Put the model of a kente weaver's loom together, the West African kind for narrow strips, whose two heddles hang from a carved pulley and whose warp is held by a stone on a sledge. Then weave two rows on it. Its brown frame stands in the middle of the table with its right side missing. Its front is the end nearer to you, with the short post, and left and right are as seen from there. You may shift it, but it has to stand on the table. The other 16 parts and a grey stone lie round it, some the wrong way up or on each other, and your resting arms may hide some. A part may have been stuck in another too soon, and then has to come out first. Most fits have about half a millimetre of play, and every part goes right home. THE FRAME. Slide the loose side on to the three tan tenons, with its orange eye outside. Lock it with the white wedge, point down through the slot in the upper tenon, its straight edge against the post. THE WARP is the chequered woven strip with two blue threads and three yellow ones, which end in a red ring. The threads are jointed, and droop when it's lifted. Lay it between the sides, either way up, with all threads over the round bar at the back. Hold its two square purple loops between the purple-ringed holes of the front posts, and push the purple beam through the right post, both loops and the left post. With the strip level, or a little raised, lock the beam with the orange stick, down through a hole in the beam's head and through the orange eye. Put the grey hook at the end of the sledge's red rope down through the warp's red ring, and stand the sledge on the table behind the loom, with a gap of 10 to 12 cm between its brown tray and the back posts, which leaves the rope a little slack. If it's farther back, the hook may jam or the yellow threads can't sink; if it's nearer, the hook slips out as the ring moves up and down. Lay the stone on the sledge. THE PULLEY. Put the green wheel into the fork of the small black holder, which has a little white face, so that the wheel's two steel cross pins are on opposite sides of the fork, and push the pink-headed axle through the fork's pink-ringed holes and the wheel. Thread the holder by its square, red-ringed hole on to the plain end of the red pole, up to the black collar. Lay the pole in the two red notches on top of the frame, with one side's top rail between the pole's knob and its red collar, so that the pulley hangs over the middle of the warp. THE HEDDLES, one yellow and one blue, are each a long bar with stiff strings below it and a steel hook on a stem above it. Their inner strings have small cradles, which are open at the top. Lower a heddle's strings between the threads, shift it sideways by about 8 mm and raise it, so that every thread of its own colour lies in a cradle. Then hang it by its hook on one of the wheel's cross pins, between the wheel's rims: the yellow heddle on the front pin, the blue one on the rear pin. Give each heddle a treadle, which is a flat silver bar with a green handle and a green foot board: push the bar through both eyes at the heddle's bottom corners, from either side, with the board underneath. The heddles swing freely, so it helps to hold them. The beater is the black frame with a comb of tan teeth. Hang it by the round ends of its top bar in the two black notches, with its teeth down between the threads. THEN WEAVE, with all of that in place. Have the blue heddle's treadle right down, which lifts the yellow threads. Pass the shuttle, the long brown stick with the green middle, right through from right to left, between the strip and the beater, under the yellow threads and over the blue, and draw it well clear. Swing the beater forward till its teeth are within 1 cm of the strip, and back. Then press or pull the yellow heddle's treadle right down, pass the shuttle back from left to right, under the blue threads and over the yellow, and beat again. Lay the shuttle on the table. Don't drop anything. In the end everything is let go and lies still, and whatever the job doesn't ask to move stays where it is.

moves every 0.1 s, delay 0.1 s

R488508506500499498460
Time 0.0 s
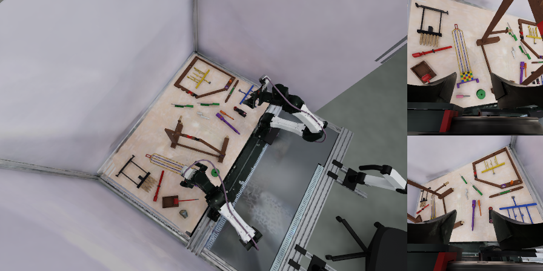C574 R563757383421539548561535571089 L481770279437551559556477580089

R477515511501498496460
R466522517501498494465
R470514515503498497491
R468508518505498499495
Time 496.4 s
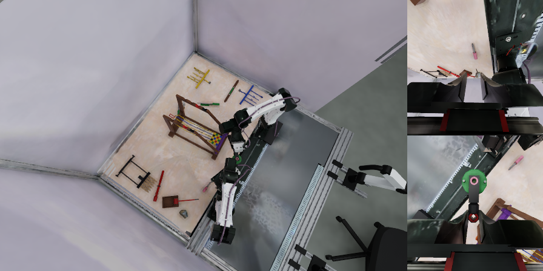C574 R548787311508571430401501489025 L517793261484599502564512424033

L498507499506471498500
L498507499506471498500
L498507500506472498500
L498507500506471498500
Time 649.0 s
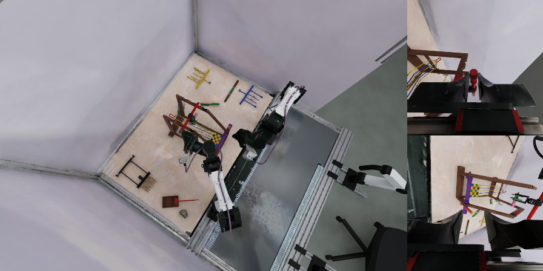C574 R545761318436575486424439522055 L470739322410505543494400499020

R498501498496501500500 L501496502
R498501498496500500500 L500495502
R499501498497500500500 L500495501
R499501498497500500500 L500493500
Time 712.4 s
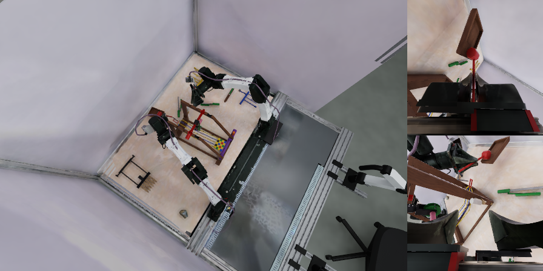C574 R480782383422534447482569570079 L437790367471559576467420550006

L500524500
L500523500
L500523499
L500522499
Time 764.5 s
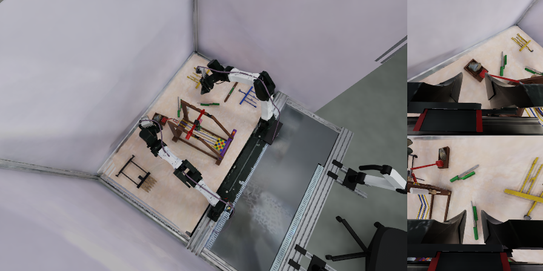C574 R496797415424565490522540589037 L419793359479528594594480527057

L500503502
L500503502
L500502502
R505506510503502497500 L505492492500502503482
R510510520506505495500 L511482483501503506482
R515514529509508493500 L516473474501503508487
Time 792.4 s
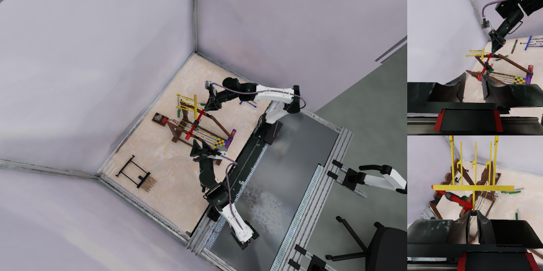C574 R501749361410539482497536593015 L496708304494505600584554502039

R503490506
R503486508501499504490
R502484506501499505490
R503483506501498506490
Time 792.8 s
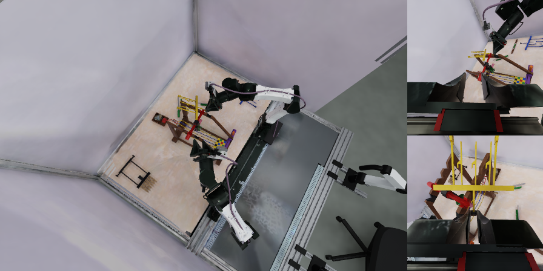C574 R502752361411543482499537593015 L496708304494505600584554502039

R504482504501498506490
R506481505502498506490
R507480505502498506490
R506479503502497507490
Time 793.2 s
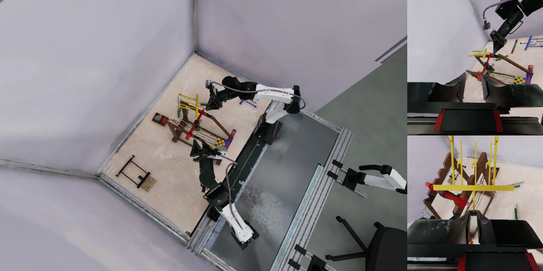C574 R503752364411543483501538592015 L496708304494505600584554502039

R504480501503497507490
R502480499503497507490
R501480498503497507490
R501480498503497507490
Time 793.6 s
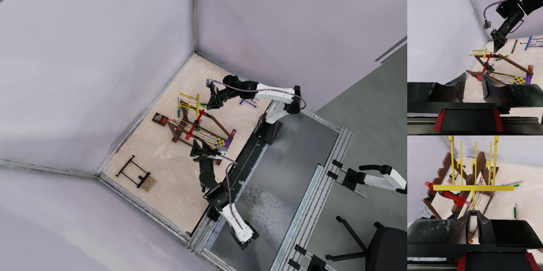C574 R504752365412543483501539592015 L496708304494505600584554502039

R501479498503497507490
R501479498503497507490
R501479499503497507490
R501479499503497508490
R501479498503497508490
R501479498503497508490
R501479499503497507490
R500479499503497507490
R500479499503497508490
R500479499503497507490
R500479499503497507490
R500479499503497507490
R500479499503497508490
R500479499503497508490
R500479499503497507490
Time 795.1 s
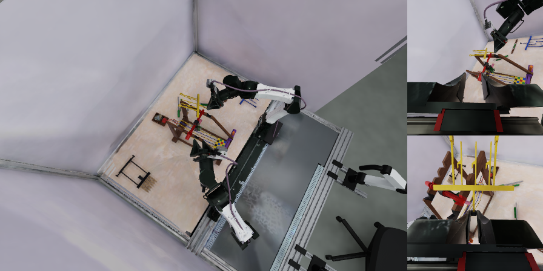C574 R504752364412544482500538592015 L496708304494505600584554502039

R500480500503498507490
R499480500503499507490
R499480500502499507490
R499480500502499507490
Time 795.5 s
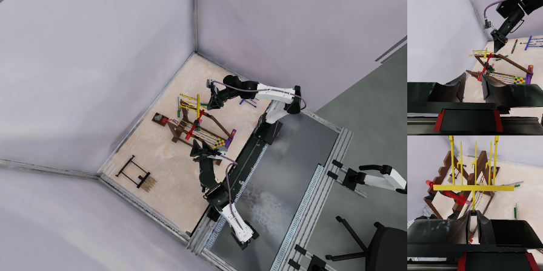C574 R504752364412543481499538592015 L496708304494505600584554502039

R499480500502499507490
R499470500502499507490
R499459500502499507490
R499449500502499507490
R499447500502498506490
R500456498501497505490
R500466496500496503490
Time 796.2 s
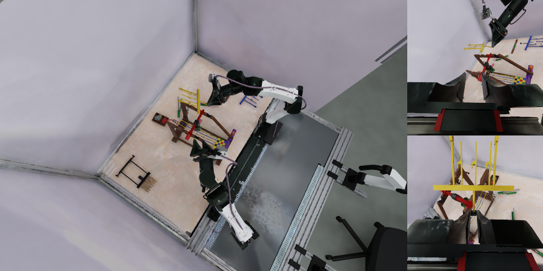C574 R504737364409537482496537593015 L496708304494505600584554502039

R501472495499494503490
R502469494499492504490
R503465493499490507490
R503463491499489509490
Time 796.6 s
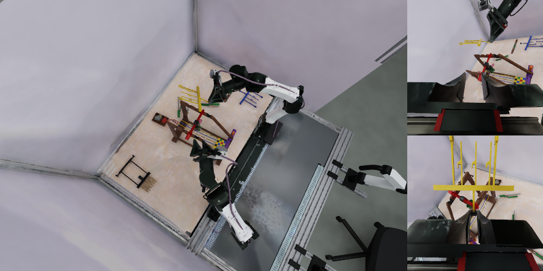C574 R505728363409534477491538592015 L496708304494505600584554502039

R502474492500491507490
R500484494500494505490
R498492497500496502490
R497495499
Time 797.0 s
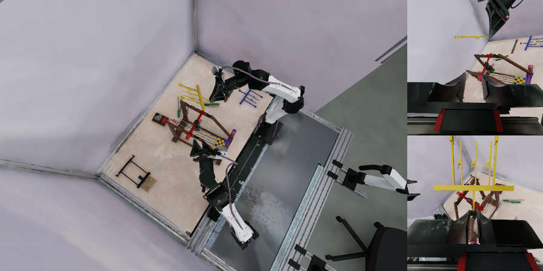C574 R507721361409528471483538591015 L496708304494505600584554502039

R496495500
R496494501
R496493501501499503490
R496493501502499503490
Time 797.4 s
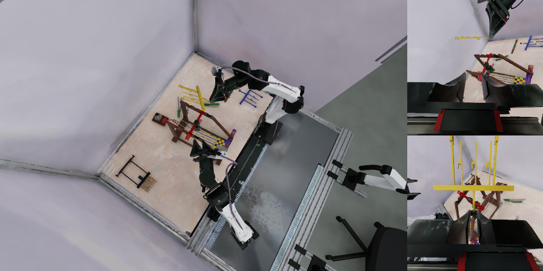C574 R507722361409529470482539590015 L496708304494505600584554502039

R496493502502500503490
R496493502502500503490
R496492502501500503490
R496492502501500503490
R496493502501500503490
R496493502501500503490
R496492502501500503490
R496492501501500503490
R496492502501500503490
R496493502501500503490
R496492502501500503490
R496492502501500503490
R496492502501500503490
R496493502501500503490
R496493502501500503490
R496493501501500503490
R496493501501500503490
R496492501501500503490
R496493502501500503490
R496493502501500503490
R496493502501500503490
R496492501501500503490
R496492501501500503490
R496493502501500503490
R496494501
R496494502
R496494501
R497494501
R496494501
R496494501
R496494501
R497494501
R497494501
R497494501
R497494501
R497494501
R497495501
R497495501
R497496501
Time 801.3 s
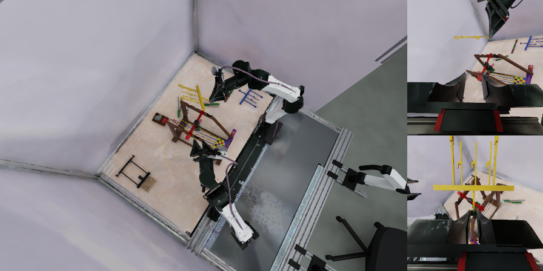C574 R507721361409528470482538590015 L496708304494505600584554502039

R498496501
R498496501
R498496501
R498497501
R499497501
R499497501
R499497501
R499497501
R499497501
R499497500
R499498500
hold
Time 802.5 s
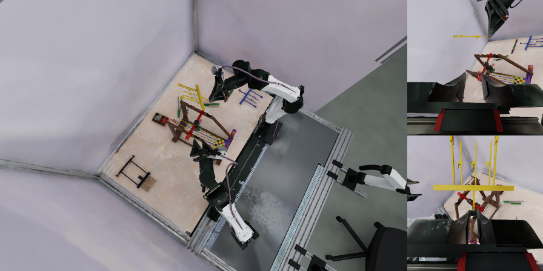C574 R506720361409527470481538591015 L496708304494505600584554502039

hold
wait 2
R496501490500499500490 L499497511
R493501481500498501490 L498493522
R489501474500498502490 L496489531
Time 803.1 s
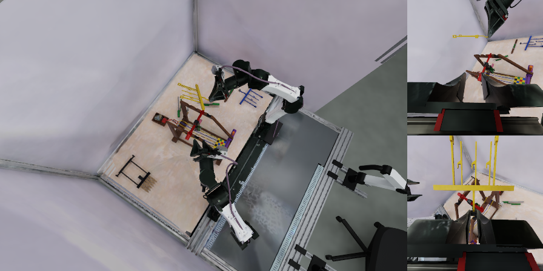C574 R506720361408526470481537591015 L497708305495506600584554501039

R488502471499498502490 L492487534
R490505480 L491489522501497500500
R489509483498501499490 L494490510502497500500
R489512484498502498490 L498488499503497501500
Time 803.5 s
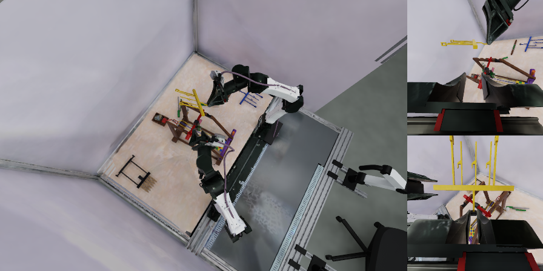C574 R504717353409522465474535590015 L494708316496510599585553498039

R489512482498501498490 L501486496504498501500
R492512486498501497490 L501488497503499501500
R493511490498502497490 L501490497503499501500
R494511491498502497490 L501490497
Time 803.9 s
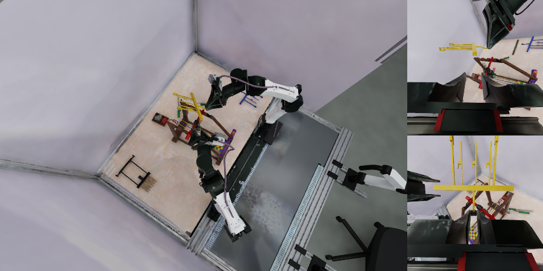C574 R501718348409521464473535590015 L494708317495509599585553500039

R494510489498502498490 L501491497
R494510488498501498490 L502491497
R494511489498501497490 L502491497
R494512489498501497490 L502491497
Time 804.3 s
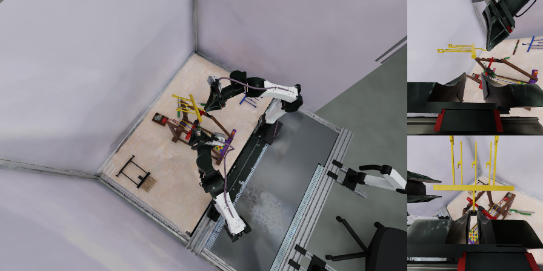C574 R500718346409520464472535589015 L494708316494509599585553500039

R495512491498502497490 L502491497
R496511493498502497490 L502491497
R497511496498502497490 L502491497
R498511497498502497490 L502492497
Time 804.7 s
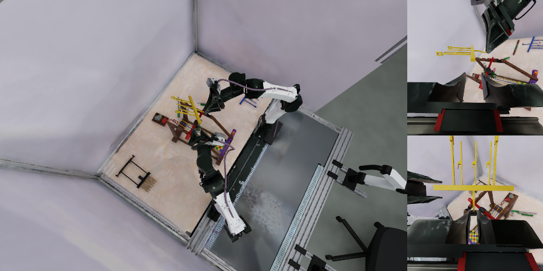C574 R499718344409520463472535589015 L494707316494509599585553501039

R498511497499502497490 L501494498
R498511497499502496490 L501498499
R499511497499502496490 L500500501
R499511496499501496490 L500502501
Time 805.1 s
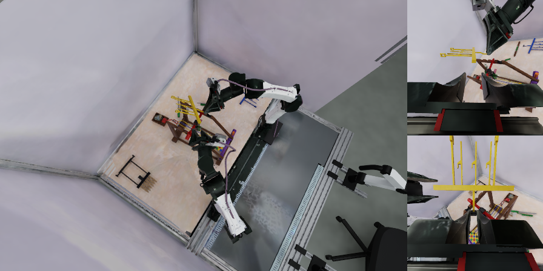C574 R499718344409520464472535589015 L494705316494506600584554502039

R499510496499501496490 L500502501
R499510496498501497490 L499502501
R500510496498501497490 L499502501
R500509496498501497490 L499502501
R500510496499501497490 L499502501
R500510496499502496490 L499502501
R500510496499502497490 L499502501
R500510496498501496490 L499502501
R500510496498501497490 L499502501
R500510497498501497490 L499502501
R500510497499501497490 L499502501
R500510497499502496490 L499502501
R500509497499502496490 L499502501
R500509497498502496490 L499502501
R501509497498501496490
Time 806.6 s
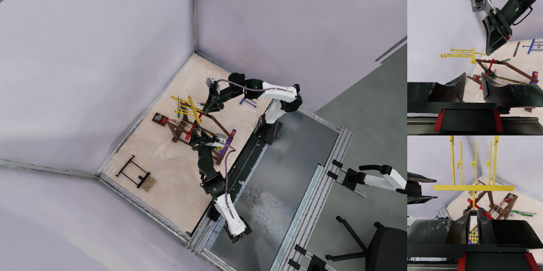C574 R499718344409520464472535590015 L495705316494506600584554502039

R501509496498501496490
R501509496499501497490
R500509497499501497490
R500509497499501496490
R500509497499501496490
R500509497498501496490
R501509497498501497490
R501508497499502497490
R501508497499501497490
R501508497499501497490
R501508497499501497490
R501508497498501497490
R501508497498502497490
R501509497499501497490
R501508497499501497490
R501508497499501497490
R501508497498502497490
R501508497498502497490
R501508497499501497490
R501508497499501497490
R501508497499501497490
R501508497499501497490
R501508497499501497490
R501508497499501497490
R501509497499501497490
R501508497499501497490
R501508497499501497490
R501508497499501497490
R501508496499501497490
R501508496499501497490
R501508497499501497490 L500500507
R501508497499501497490 L500499515500500501500
